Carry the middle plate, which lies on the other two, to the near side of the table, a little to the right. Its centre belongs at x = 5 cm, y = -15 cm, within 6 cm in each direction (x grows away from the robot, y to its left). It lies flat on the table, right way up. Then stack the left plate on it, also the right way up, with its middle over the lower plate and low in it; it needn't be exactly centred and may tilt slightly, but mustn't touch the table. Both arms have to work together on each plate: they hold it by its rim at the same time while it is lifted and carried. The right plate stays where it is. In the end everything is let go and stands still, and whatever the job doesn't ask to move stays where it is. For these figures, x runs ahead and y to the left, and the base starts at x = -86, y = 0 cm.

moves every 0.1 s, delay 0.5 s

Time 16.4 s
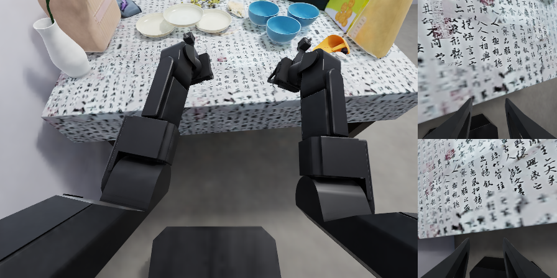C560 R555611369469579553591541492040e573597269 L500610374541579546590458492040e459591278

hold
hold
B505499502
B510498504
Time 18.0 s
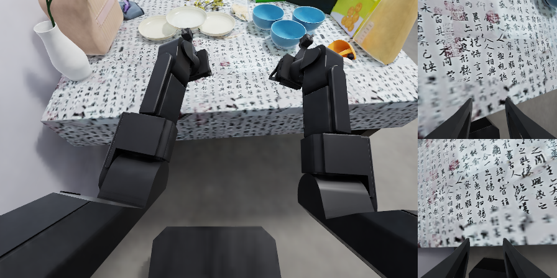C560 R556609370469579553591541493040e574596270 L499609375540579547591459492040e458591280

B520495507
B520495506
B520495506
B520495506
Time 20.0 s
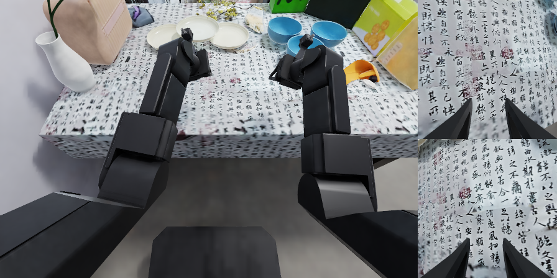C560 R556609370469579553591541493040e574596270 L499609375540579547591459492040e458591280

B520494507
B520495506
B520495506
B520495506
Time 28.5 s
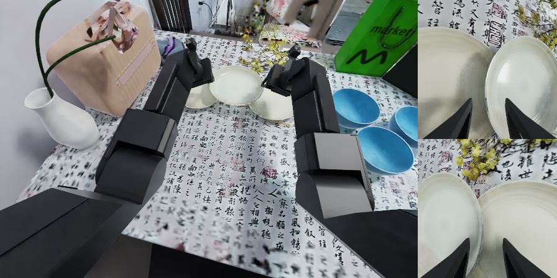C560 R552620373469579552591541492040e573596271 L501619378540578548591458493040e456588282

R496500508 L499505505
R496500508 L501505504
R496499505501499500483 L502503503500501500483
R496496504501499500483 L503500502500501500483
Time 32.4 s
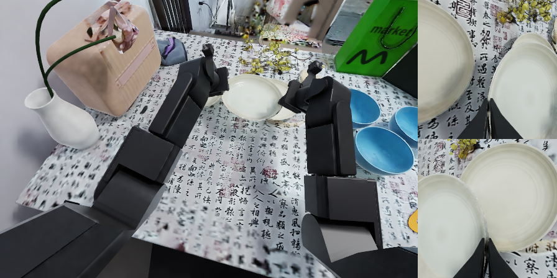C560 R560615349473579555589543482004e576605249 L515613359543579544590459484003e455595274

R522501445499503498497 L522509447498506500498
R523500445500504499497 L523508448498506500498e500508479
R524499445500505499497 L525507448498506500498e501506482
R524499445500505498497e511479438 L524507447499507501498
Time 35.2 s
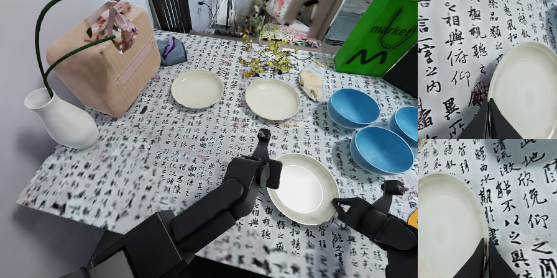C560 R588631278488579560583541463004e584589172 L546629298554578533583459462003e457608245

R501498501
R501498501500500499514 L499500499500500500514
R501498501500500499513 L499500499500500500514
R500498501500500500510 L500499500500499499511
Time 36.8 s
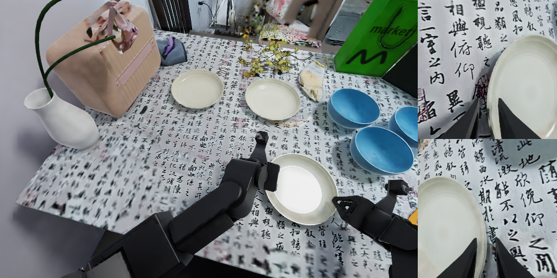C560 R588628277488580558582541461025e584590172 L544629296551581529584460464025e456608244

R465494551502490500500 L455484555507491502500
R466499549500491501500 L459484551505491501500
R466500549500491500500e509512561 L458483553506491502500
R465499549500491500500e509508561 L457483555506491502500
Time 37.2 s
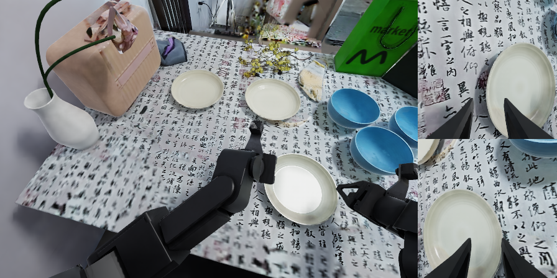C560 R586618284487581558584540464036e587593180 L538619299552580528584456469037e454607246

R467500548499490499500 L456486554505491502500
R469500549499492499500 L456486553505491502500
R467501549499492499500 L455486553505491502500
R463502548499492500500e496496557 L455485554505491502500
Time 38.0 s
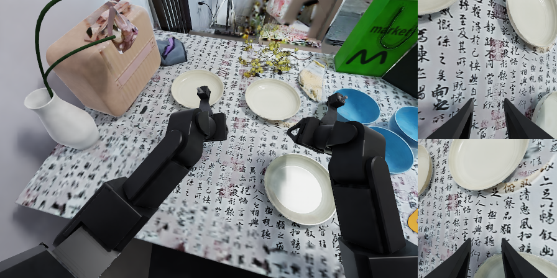C560 R561613323474579556590540486037e589605226 L510618326545580540589457487037e439602255

R461508546498492501500 L453488552503491502500
R464508547498493500500 L454486553504492502500
R464510546498493499500 L452487552504491502500
R463510546498493500500 L452488551504491502500
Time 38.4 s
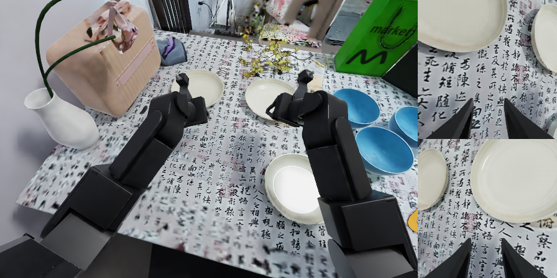C560 R548614341468579553591540495037e586603247 L496618340540580545590457496037e433599259

R467511540497493500500 L456488547504492502500
R471512534497494499500 L460487544503493502500
R480511524497496498500 L469484536503495502500
R483509515497497499500 L475482531504496502500
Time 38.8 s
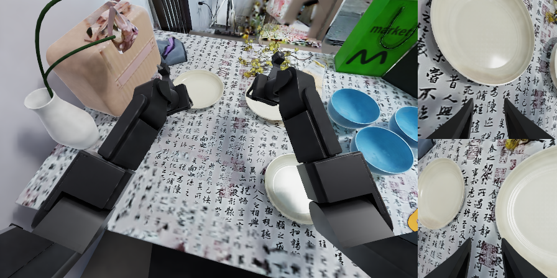C560 R535615360463578550591541504037e579598265 L482621353535580548590458504037e430595264

R490505506 L483479523504498501500
R493502501 L487478519504498501500
R494499500 L489475519505499501500
R494498500 L490475518504499501500
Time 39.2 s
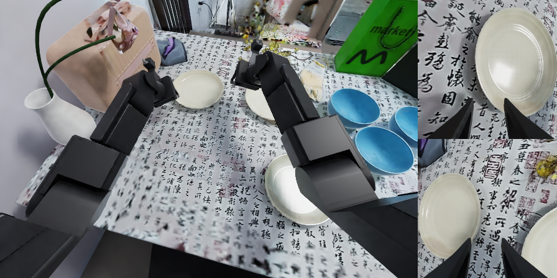C560 R524618376459578547590541511037e572590280 L470624364530581551590459512037e428592268

R494498500 L489475518504499501500
R494497501 L489474519505499501500
R496497501 L492480514504499500500
R498498500 L497491506
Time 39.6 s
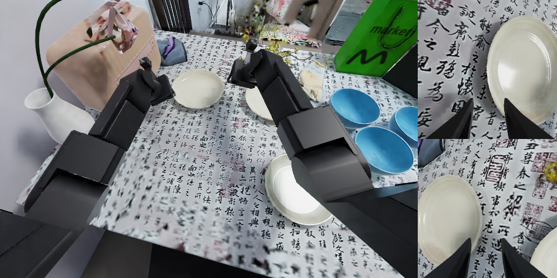C560 R522620379459579545590541511037e570587284 L467625367529581551590459513037e427590270

L500497501
L500497501
L500497502
L500497502
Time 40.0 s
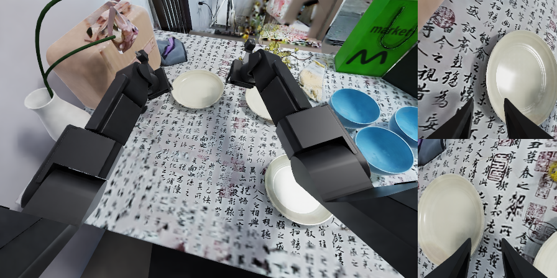C560 R521620378458579544591541512037e570587284 L465621370528580554590459513037e426589272

L500498501
hold
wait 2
R497504503 L501504503
R493509506 L502510506
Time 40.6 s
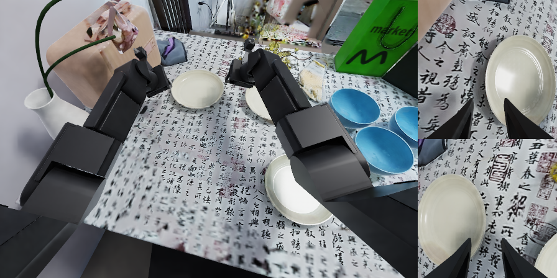C560 R521620379458579544590541512037e569586285 L464619371528579554590459512037e426588273

R489514508 L504515508
R488513508 L508516508
R493509505 L512511505
R496508504 L515508504
R497509505 L514507506
R495507505 L514507505
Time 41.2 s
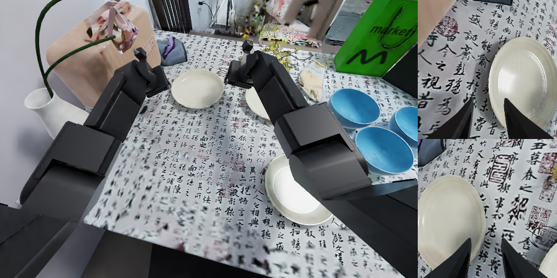C560 R519622380458579545591541512037e568586286 L463622373528579555591460512037e426587273

R495506504 L513507504
R496505504 L513507503
R497505504 L513506503
R498503502 L513503502
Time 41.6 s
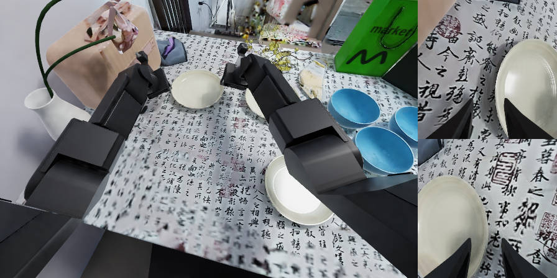C560 R516626382458579545591541512037e566584288 L463626376527579555591460513037e428587275

R497503502500500500494e502492506 L514503502500501499494
R496504503500500500494e501491507 L514504503500501500494
R504503503500500497500 L515504501
R506501503500501499487 L513501500500502499487
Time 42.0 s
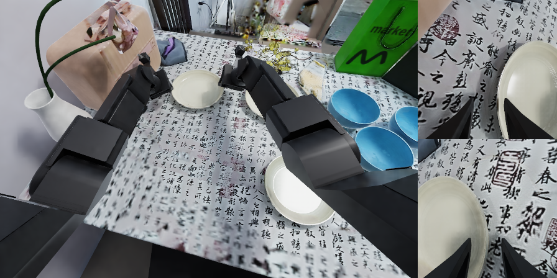C560 R515629384458579545591541512037e564582290 L463629377527579555590460514037e429586277

R505500502500500499487 L512500500500502499487
R506500501500501499494 L511500499500501499494
R505499502 L510500499
R505498502 L511500499
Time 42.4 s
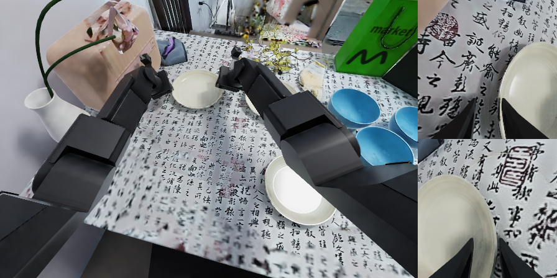C560 R512630384457579544590542513031e563580292 L464630379527579555590460514032e430586278

R503499501 L509500498
R502498501500500500483 L506501499499501500483
R501499501500500500483 L502500499500500500483
R500498501500500500495 L502499500500500500495
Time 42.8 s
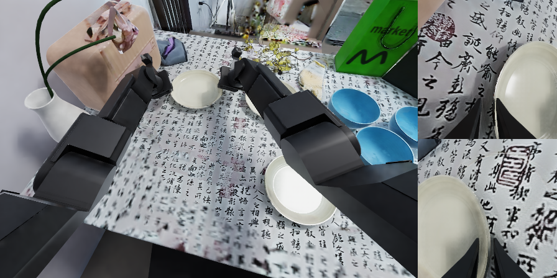C560 R512631384457579544590542513017e563579293 L465630379527579555590459513018e431586278

R500498501 L502499499
R500498501 L502499499
R501498501 L502499500
R500498500
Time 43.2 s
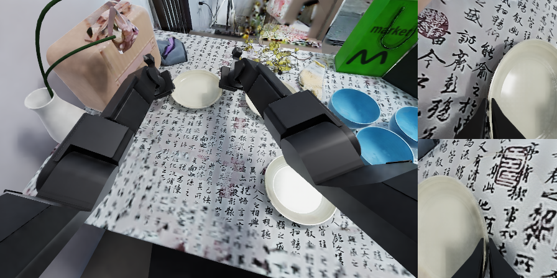C560 R513631385458579544590541512005e563579293 L466631379528579555590459513006e432586278

R499498500
hold
L502499500
hold
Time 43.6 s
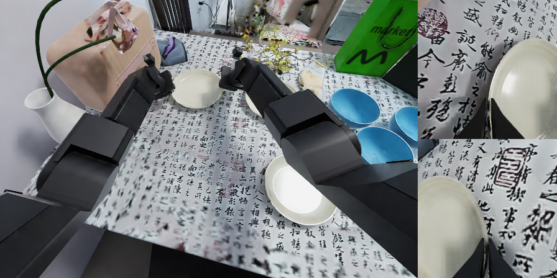C560 R513631385458579545590541512005e564579293 L467631379528579555590459513005e432586279

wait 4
R500493500 L500492500
R500486500 L500485500
R501470498 L502471499
R501459496 L503459498502502500496
R508462482504502501496 L511460489503504501496
R516474465503504501496 L515469478503505502496
R522489452503504502497 L523483468503507501496
R523501447501504502497 L526496462502507500496
R525509443499504501496 L526508457500506500496
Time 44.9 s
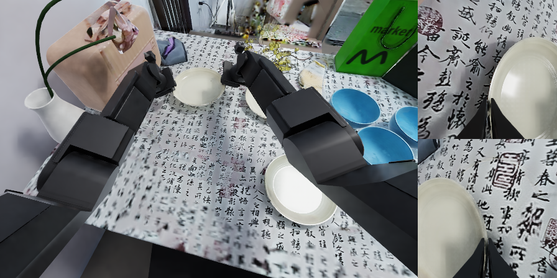C560 R516624385460581543591540510004e566580292 L469625377529580552590458514005e432586278

R526508444499505500496 L527508457500506500496
R526504446499505500496 L530504459500507499496
R526503446499505501496 L530503459500507499496
R527504446499504501496 L531504458500506499496e511517475
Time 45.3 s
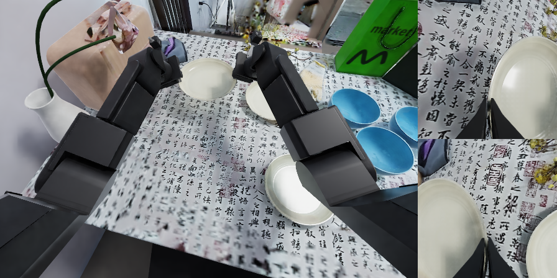C560 R525612375463578550591540505004e574589281 L478612371532579553591459505005e432587277

R528504445499505500496 L532506457500506499496e513517475
R529504445499505500496 L532507456499506498496
R526504445499505501496e525503446 L530505457499507499496
R528503445499505500496e526499446 L531505456498507499496
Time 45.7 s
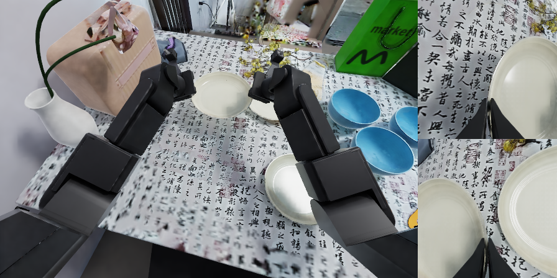C560 R537613356467579552591541496004e582598263 L490613357537579549591460497005e433592270

R528502445499504500496 L532505456498506499496
R528502445499505500496 L532506456499506499496
R527503444498505500496 L531507455498506499496
R527502445498505501496 L531506455498506499496
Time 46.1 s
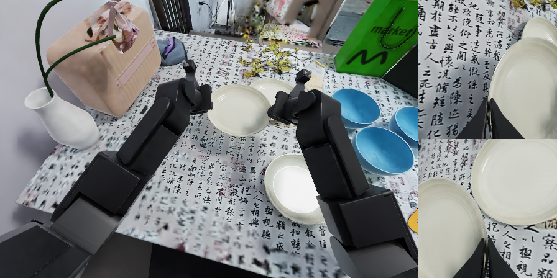C560 R550614338472578555590541487004e590602245 L503613344541579547591460488005e438597265

R528501445499506500496 L532505456498507499496
R528501445498506500496 L532506456498507499496
R527501445498505500496 L531507455498506499496
R528501446498505500496 L532507455497506499496
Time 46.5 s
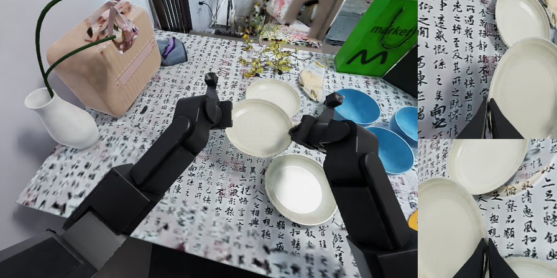C560 R563614320478578558589541479004e598601225 L517613330545579543589460479005e443600261

R528501445498505500496 L532507454497506499496
R524505452498504499496 L527511460497505499496
R521509457497504499496 L523515463497504499497e509504487
R511513470497503501496 L513520475497502500497e502502490
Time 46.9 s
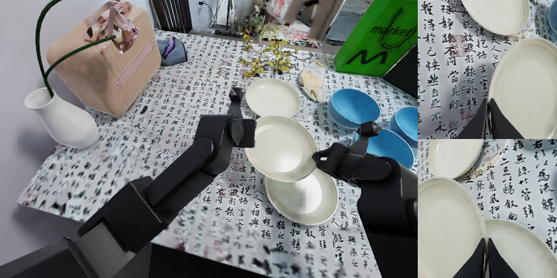C560 R575614301483578560586542471004e602596202 L530613316549579538587461470005e450603257

R506517480496502501496 L506521483497502501497
R499512489497500501496 L498518490497500501497
R498508490497500501496 L496514491497499501497
R497506490 L496511491497499501497
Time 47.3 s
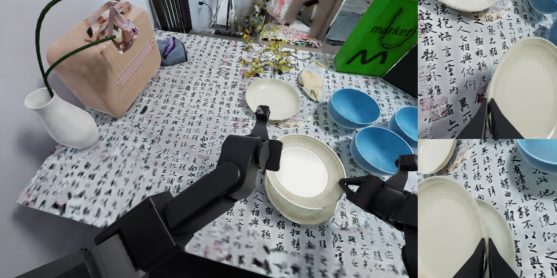C560 R587615285488577562584541465005e603586180 L543614303553578534584460463005e457605254

R497505491 L496511491496499501497
R497505491 L496511491496499501497
R497505491 L496511491497499501497
R497504493 L496509493497499501497
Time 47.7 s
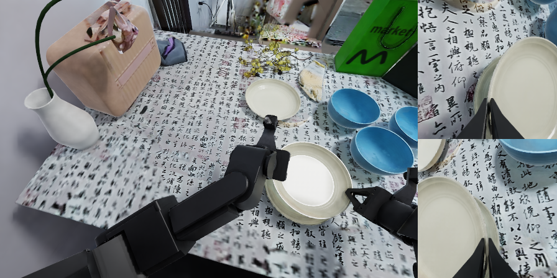C560 R590617281490578562584540463005e602582174 L547617300554578533583460461005e458605253

R498501497 L497506497
R498499499 L497503499
L498502499
R498499500 L498502499
L498501499
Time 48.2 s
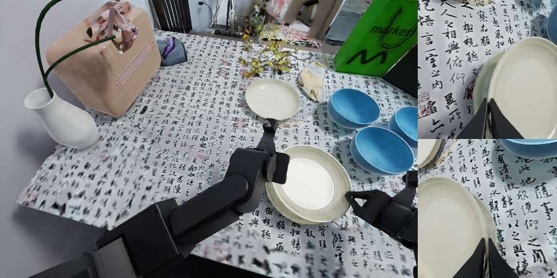C560 R590619279490579560584540462005e602581173 L547618298553578532583459462005e458605252

R498499500 L498501499
R498502500 L499504499
R499505501 L499507499
R499507500 L498509500
R498507500 L498509500
R498507500 L498508501
R498507500 L498508501
R499506500 L498507501
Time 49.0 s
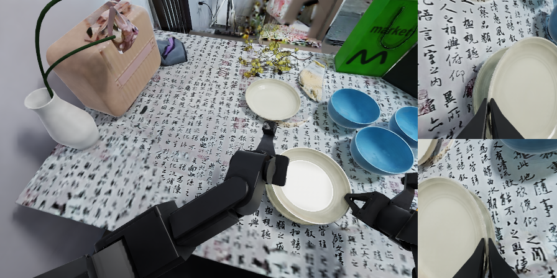C560 R590620278490579560583540462004e601581173 L547620297553579532583459462005e458606251

R499505500 L498507500e495498504
R499504501 L498506501e494497506
R498505501 L498503503
R499502501 L499500504
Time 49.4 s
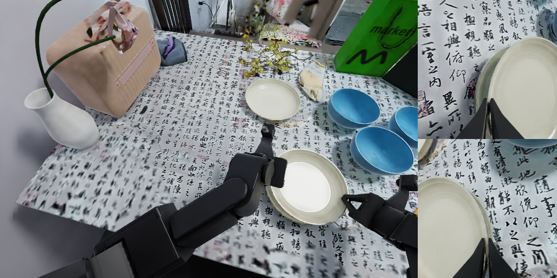C560 R590623278490579560583540462004e601582173 L547623297553579532583459462005e457606250

L500498504
R500499502 L500497504
R500499502 L500497504
R500498502 L500497504
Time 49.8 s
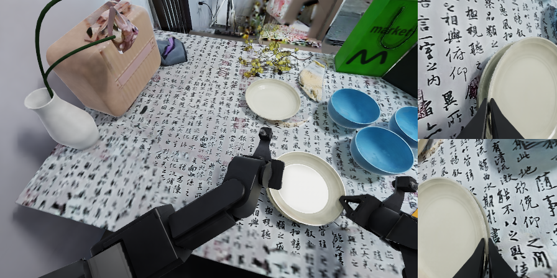C560 R589625278490580560583540462004e600582173 L546626297553579531583458463005e456606249

R500498502 L500498503
R500498502 L500498502
R500498502 L500498502
R500498501 L500497503
R500498501 L500497503
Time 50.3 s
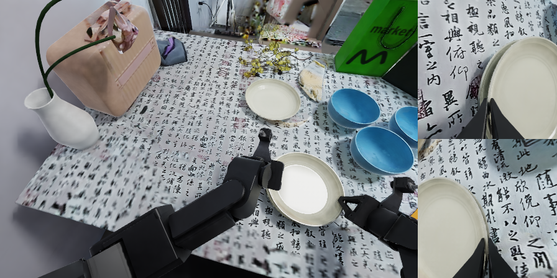C560 R589626278489580559583540462004e600582173 L546626296553579531583459463005e456606249

R500498501 L500497503
R500498501 L500497503
R500498500 L500497503
R500498500 L500497503
R500498501 L500498502
R500498501 L500498502
L500498502
L500498502
L500498502
L500498501
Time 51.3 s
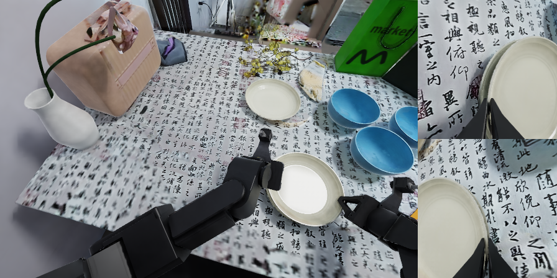C560 R589626278489580560583540462004e600582173 L546626296553579531583459463005e455606250

L500498501
L500498501
L500498501
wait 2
R500499500500500500514 L500498501500500499514
R500499500500500500510 L500498501500500499511
R501499500500500500508 L500499500500500500508
R504501499
R504501499
R504501499
R505495498 L498492500
R505489498 L496486501
R508476498501501500520 L494474504501500499520
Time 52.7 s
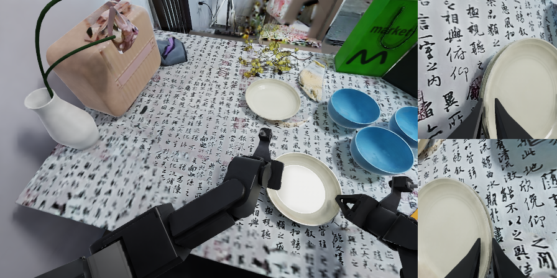C560 R588626278488579560584540463013e600582173 L546627297553579531583459463014e455606250

R512465497501500499520 L492465506502500499520
R514459496501500497538 L491459506503500498538
R513458496501500497528 L491457505502500498528
R508466497502499498526 L493466503502500499526
R508476498502499498513 L496475503502500499513e495489523
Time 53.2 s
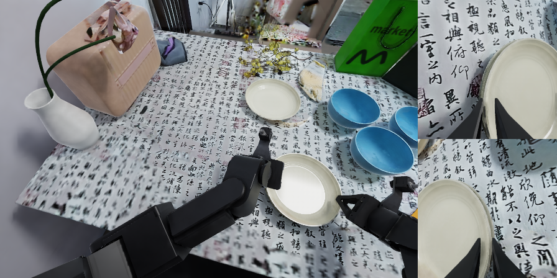C560 R588624277487580559583542462018e601582172 L545625296552580529583459463018e455606251

R505489497500500499507 L499489499501501499507e495492516
R505495498e499499499 L499494499
R503497498 L498500497
R504497499 L499500496
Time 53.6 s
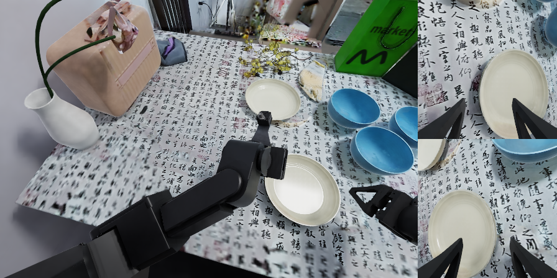C560 R592610276487579560583542462060e604579172 L542611299552580530584459463061e455603257

R503497499 L499500496
R503498499 L499500496
R502498499 L500500497
R501499499 L500500497
